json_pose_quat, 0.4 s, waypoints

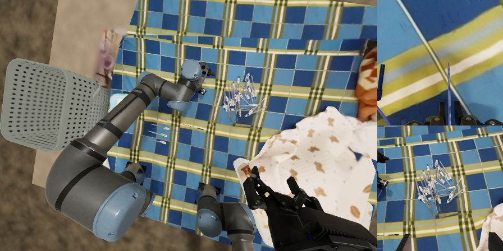R 370 -318 438, 51 -2 -86, -3 -100 0, 88. L 629 -25 15, 0 0 -100, -35 -94 0, 15. Camera 465 -113 781, -7 11 -99, 23 -97 -12
{"right": {"position": [0.370, -0.318, 0.438], "rotation": [0.004, 0.965, -0.014, 0.262], "gripper": 0.088}, "left": {"position": [0.629, -0.025, 0.015], "rotation": [0.001, 0.984, -0.178, 0.000], "gripper": 0.015}}

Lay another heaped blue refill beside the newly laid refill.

{"left": {"position": [0.629, -0.025, 0.013], "rotation": [0.001, 0.984, -0.177, -0.001], "gripper": 0.013}}
